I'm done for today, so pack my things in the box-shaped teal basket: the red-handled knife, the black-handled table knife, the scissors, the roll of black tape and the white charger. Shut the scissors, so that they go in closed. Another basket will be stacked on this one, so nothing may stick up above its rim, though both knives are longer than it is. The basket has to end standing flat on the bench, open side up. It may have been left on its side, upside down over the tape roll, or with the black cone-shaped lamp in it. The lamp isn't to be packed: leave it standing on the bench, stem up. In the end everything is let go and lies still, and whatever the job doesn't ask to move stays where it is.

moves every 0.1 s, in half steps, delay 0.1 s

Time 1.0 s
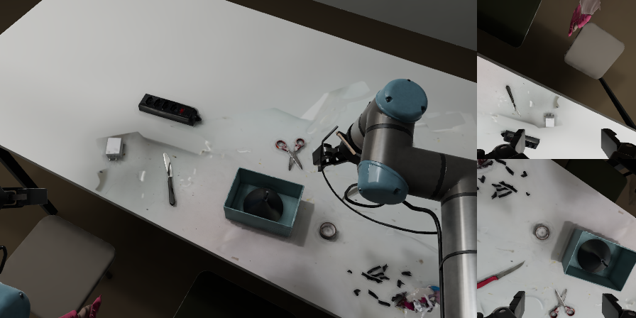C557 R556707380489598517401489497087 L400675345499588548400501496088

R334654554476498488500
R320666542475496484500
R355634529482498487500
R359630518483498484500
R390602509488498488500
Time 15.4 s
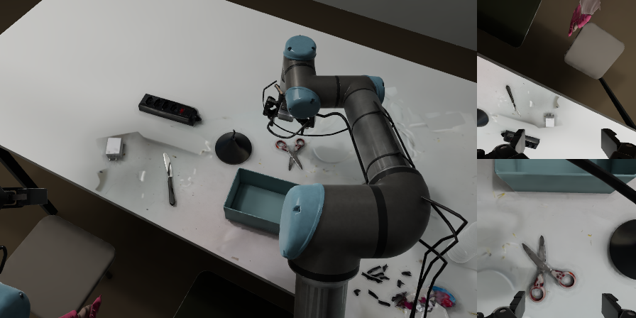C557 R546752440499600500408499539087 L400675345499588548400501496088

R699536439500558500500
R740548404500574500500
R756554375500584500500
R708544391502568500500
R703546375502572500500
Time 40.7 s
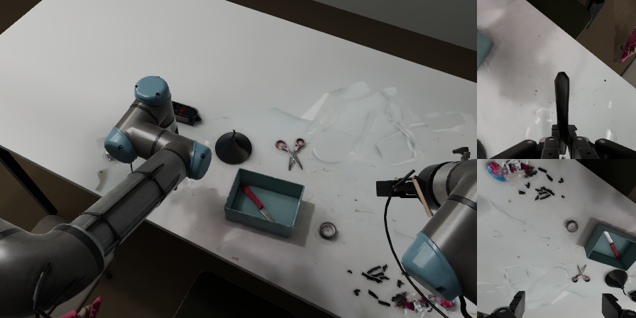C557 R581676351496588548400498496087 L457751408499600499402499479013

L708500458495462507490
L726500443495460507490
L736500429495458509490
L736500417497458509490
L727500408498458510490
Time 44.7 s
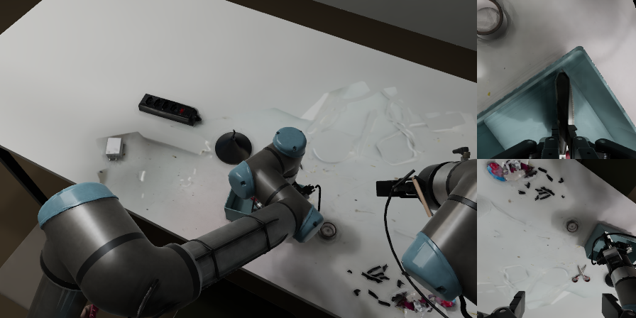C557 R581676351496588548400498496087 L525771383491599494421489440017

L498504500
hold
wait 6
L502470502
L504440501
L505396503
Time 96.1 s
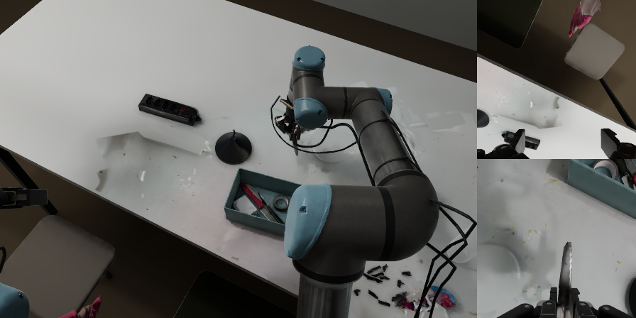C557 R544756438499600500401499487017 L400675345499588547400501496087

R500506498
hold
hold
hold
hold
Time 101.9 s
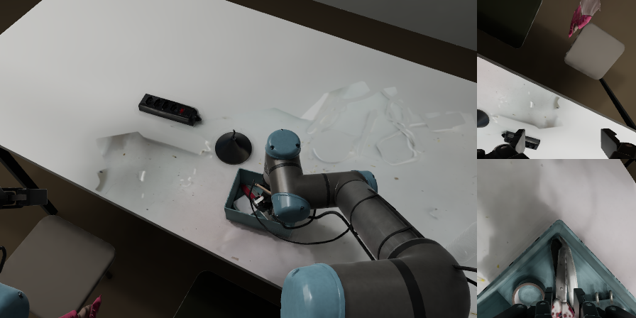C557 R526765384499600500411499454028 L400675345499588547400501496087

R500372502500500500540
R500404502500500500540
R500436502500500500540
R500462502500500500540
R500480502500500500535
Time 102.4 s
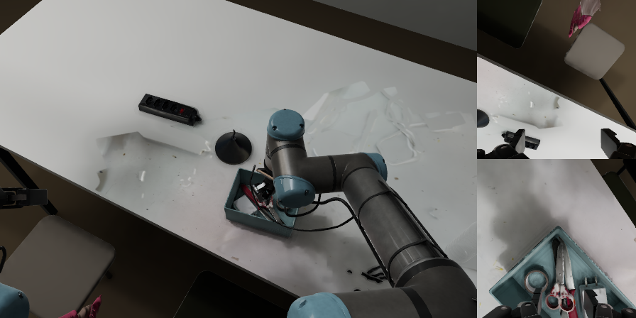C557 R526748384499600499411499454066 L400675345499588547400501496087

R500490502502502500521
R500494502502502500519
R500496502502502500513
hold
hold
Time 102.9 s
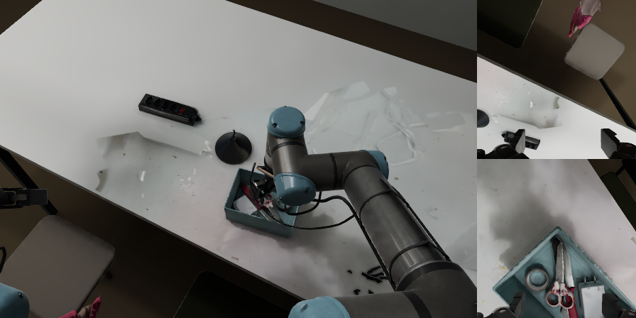C557 R526747384499600500411499455087 L400675345499588547400501496087

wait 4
R512490498500500502500
R542456499503506506500
R589404498510514511500
R642348490519524517500
R686296471528532522500
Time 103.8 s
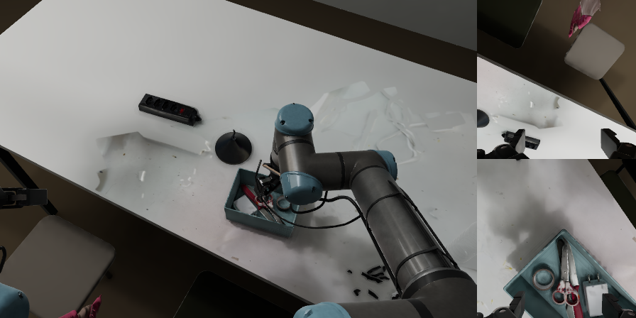C557 R531742384498600502410499457087 L400675345499588547400501496087

R656328472523528519500
R674306445529532518500
R677292416535536515500
R640332426530528512500
R640320399536532509500
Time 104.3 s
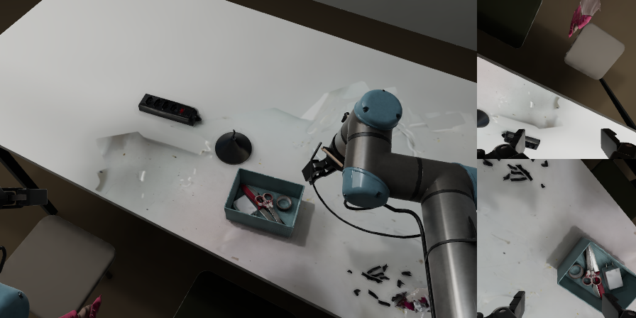C557 R560710377489598519404494473087 L400675345499588547400501496087

R627320381539534506500
R617320365543536503500
R596334362542534499500
R570362376536530496500
R542400404528522496500
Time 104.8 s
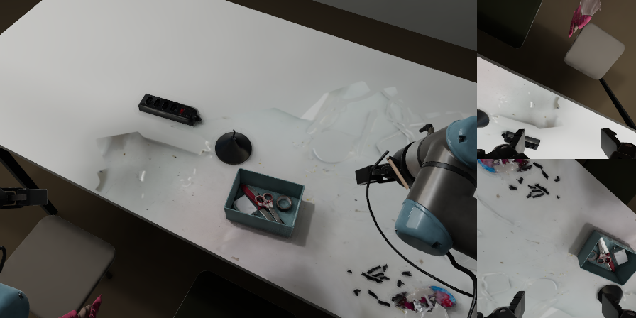C557 R577686361491592538401496488087 L400675345499588547400501496087

R523438438518516497500
R511466464510508498500
R505482481506504499500
R501492492
R499496496
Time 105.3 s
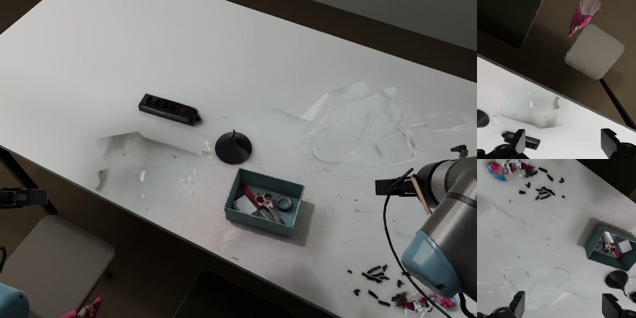C557 R581676352496588547400498496087 L400675345499588547400501496087

hold
hold
hold
hold
hold
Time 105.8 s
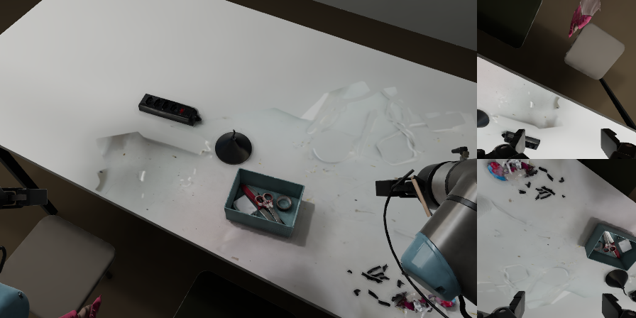C557 R581676351496588548400498496087 L400675345499588547400501496087

hold
hold
hold
hold
hold
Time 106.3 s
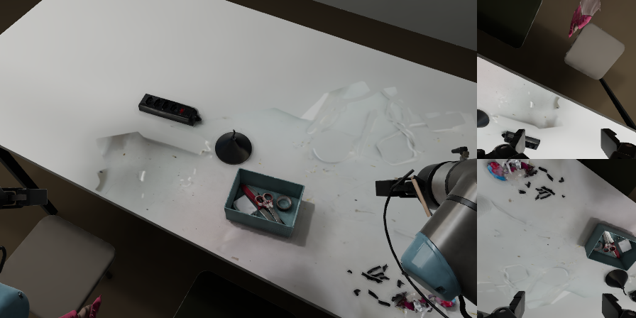C557 R581676351496588548400498496087 L400675345499588547400501496087

hold
hold
hold
hold
hold
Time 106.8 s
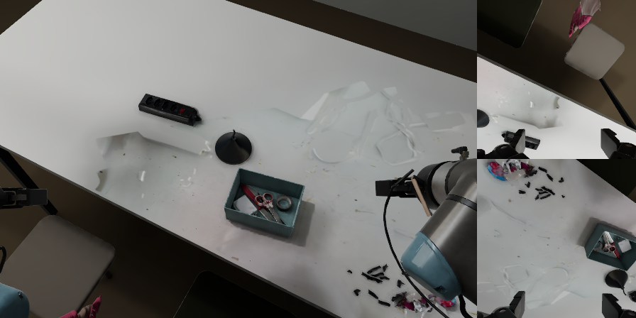C557 R581676351496588548400498496087 L400675345499588547400501496087

done
